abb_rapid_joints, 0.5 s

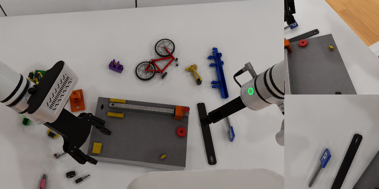R joints 30 91 -109 -90 65 80 191, 323 -147 92, 8 35 -93, -42 86 29, 28. L joints -80 -82 34 -51 159 65 -36, 282 110 105, -29 -57 -77, -88 47 -1, 62. Camera 87 33 753, 42 -4 -91, -10 -100 0
T_ROB_R: MoveAbsJ [29.9,90.6,-109.4,-90.1,64.9,79.6,191.2], vmax, fine, tool0;
T_ROB_R: g_MoveTo 28.1;
T_ROB_L: MoveAbsJ [-80.0,-82.1,33.7,-50.8,158.7,65.2,-35.8], vmax, fine, tool0;
T_ROB_L: g_MoveTo 62.0;

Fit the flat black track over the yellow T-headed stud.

T_ROB_R: MoveAbsJ [41.4,95.9,-113.8,-87.9,55.6,91.4,218.0], vmax, fine, tool0;
T_ROB_R: g_MoveTo 28.6;
T_ROB_L: MoveAbsJ [-80.9,-82.7,36.0,-50.8,156.1,65.7,-34.8], vmax, fine, tool0;
